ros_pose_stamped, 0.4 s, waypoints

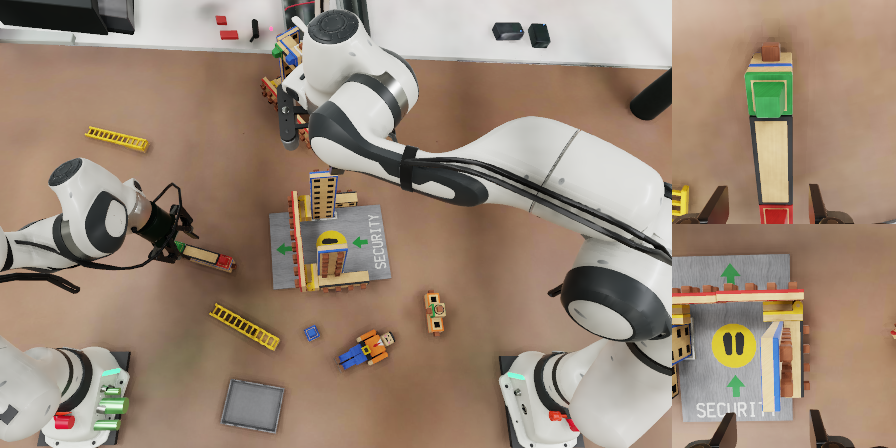R 439 -29 316, 0 1 -100, 99 11 0, 52. L 307 318 99, -11 -36 -93, 96 -27 -1, 55. Camera -12 -4 1117, 35 -4 -93, 0 -100 4
right_pose: {position: {x: 0.4392, y: -0.0291, z: 0.3163}, orientation: {x: -0.667, y: -0.745, z: -0.003, w: 0.001}}
right_gripper: {position: 0.0520}
left_pose: {position: {x: 0.3067, y: 0.3180, z: 0.0991}, orientation: {x: 0.781, y: 0.593, z: -0.156, w: 0.115}}
left_gripper: {position: 0.0555}

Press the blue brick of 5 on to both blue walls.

right_pose: {position: {x: 0.4392, y: -0.0259, z: 0.2480}, orientation: {x: -0.666, y: -0.746, z: 0.001, w: -0.002}}
left_pose: {position: {x: 0.2995, y: 0.2932, z: 0.0330}, orientation: {x: 0.782, y: 0.592, z: -0.153, w: 0.120}}
left_gripper: {position: 0.0559}
